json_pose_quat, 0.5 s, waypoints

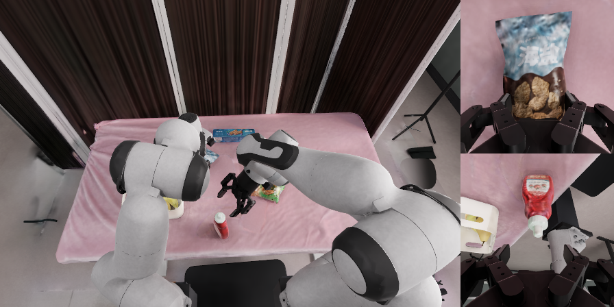R 272 15 218, -34 62 -70, -88 -48 0, 78. L 553 139 42, -1 0 -100, -66 -75 1, 68. Camera -124 1 1102, 57 -1 -82, -5 -100 -2
{"right": {"position": [0.272, 0.015, 0.218], "rotation": [0.196, -0.795, 0.469, 0.332], "gripper": 0.078}, "left": {"position": [0.553, 0.139, 0.042], "rotation": [0.002, 0.936, -0.353, -0.002], "gripper": 0.068}}

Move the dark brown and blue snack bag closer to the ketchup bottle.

{"right": {"rotation": [0.198, -0.793, 0.471, 0.331]}, "left": {"position": [0.529, 0.115, 0.038], "rotation": [0.001, 0.934, -0.356, 0.001]}}
